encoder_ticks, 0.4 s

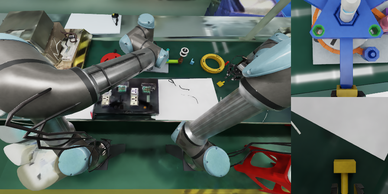R joints 46 -65 96 -112 -88 15, 507 -600 68, -9 14 -99, 86 51 0, 24. L joints 50 -64 89 -114 -90 -212, 578 0 119, -1 0 -100, -12 -99 0, 26. Camera 76 1 753, 38 0 -93, 1 -100 0
2571,1306,3144,776,1051,2217,24,2621,1318,3057,750,1021,-369,26

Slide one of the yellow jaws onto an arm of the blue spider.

2571,1306,3144,776,1051,2217,24,2625,1327,3045,753,1021,-366,0
